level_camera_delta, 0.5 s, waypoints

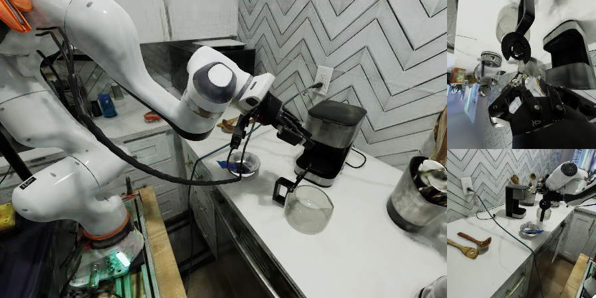R 214 278 430, 81 55 -21, 24 1 97, 44. Camera 516, -1 58 82, 100 2 0

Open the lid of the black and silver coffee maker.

R518514514502470517456
